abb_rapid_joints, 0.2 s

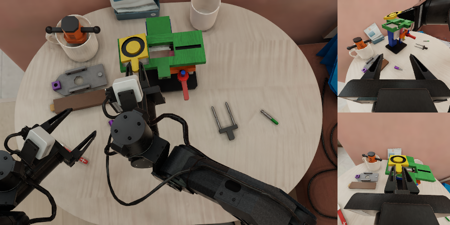R joints 55 132 -97 -21 -51 1, 433 75 230, 98 8 -19, 11 -98 16, 13. L joints -5 98 -14 -71 -38 11, 342 199 177, 72 -67 -20, -68 -73 -1, 69. Camera 159 26 910, 26 -1 -97, -6 -100 0
T_ROB_R: MoveAbsJ [55.2,132.0,-97.0,-20.8,-51.0,1.4], vmax, fine, tool0;
T_ROB_R: g_MoveTo 13.5;
T_ROB_L: MoveAbsJ [-4.7,98.3,-14.4,-71.0,-37.8,10.7], vmax, fine, tool0;
T_ROB_L: g_MoveTo 69.0;

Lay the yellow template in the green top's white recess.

T_ROB_R: MoveAbsJ [55.1,132.4,-96.1,-21.7,-51.1,1.2], vmax, fine, tool0;
T_ROB_R: g_MoveTo 0.0;
T_ROB_L: g_MoveTo 69.7;
